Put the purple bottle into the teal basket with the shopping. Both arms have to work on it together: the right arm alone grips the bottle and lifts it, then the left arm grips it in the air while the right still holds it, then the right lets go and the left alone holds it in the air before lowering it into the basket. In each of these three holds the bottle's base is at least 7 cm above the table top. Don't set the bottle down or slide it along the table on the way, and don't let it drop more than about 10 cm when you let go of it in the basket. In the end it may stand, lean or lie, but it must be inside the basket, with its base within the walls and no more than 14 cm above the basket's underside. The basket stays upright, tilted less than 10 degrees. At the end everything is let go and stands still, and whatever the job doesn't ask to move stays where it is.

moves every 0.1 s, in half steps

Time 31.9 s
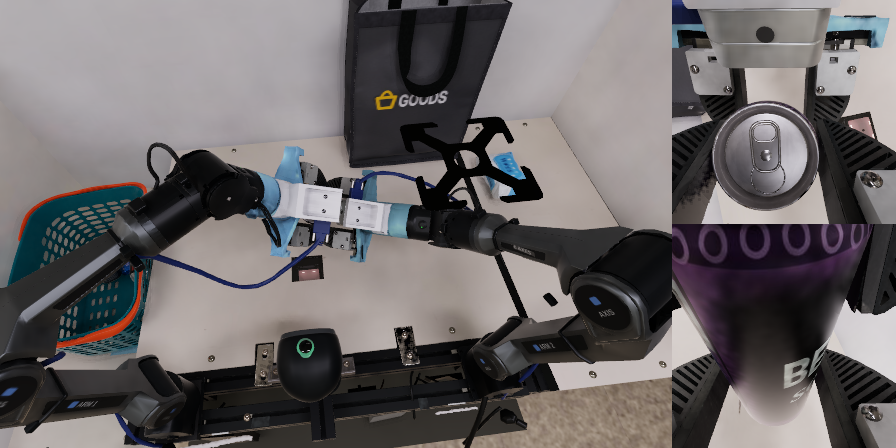C557 R486640351415536538514446583055 L489627341542580544485553417056

L498504500501502504487
L498504500502502502487
L498504500502502502487
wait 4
R500500500502500500518
R500500500502500500518
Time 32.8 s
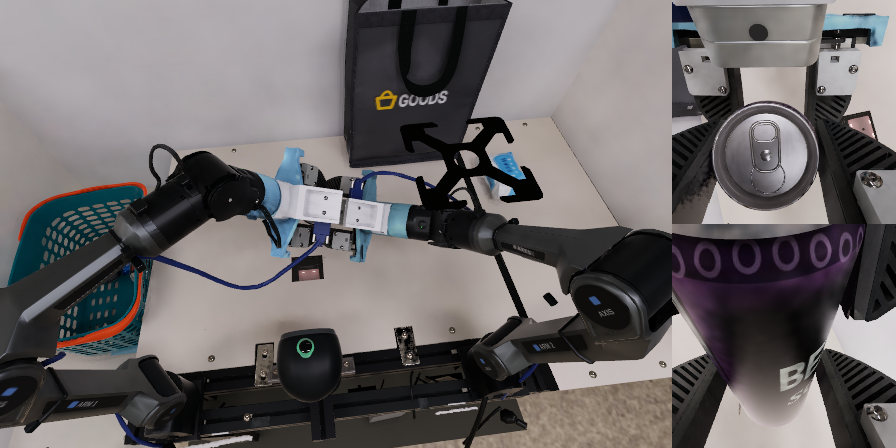C557 R486639351414535538514446583065 L489628341541580544484553417056

R500500500502500498513
R506510503 L502486502
R507512505499504494500 L504482502
R507512505499504494500 L504482502
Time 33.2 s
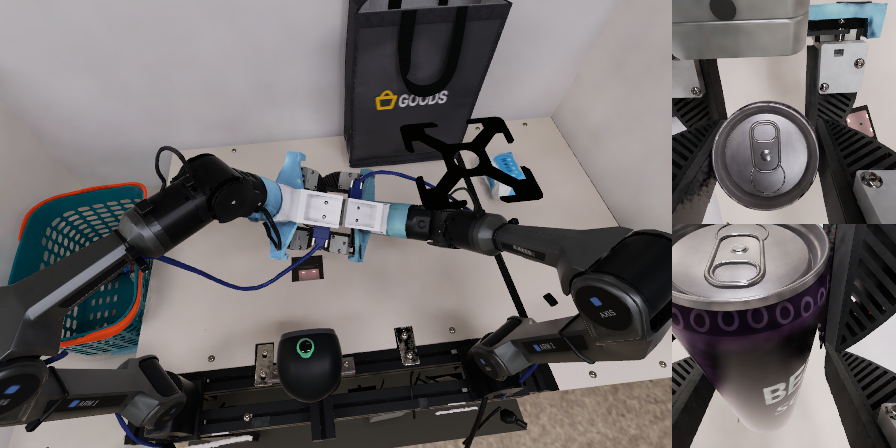C557 R485638350414534537514446583072 L489630341540581543482553417056

R507512505 L504484501
R526498499500502498522 L484482516499486494490
R543484491500500500522 L461484533495476493490
R564478476500500502513 L424482557491458491490
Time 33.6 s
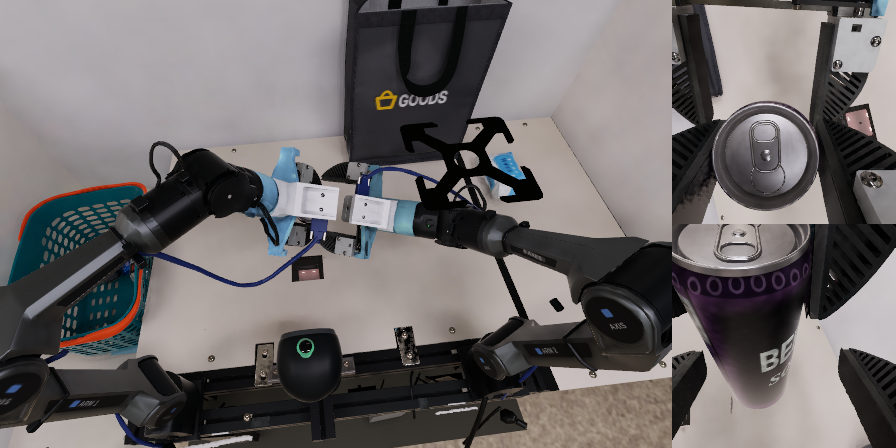C557 R490635351415534540516444582092 L485628344538581544490551415056

R574480459 L394480575489444491490
R564492454496496498500 L371482576489434489490
R550504456493494495500 L360484573488432486490
R528512469493494495500 L353490562488430484490
